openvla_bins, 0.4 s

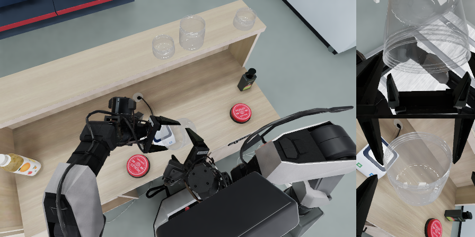R 8 83 591, -48 -56 67, 38 -82 -42, 105. L -26 57 624, 83 10 55, 38 -83 -42, 93. Camera 846, 0 -41 -91

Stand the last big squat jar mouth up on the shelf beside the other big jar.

130 120 156 128 127 128 255 128 128 128 129 128 128 127
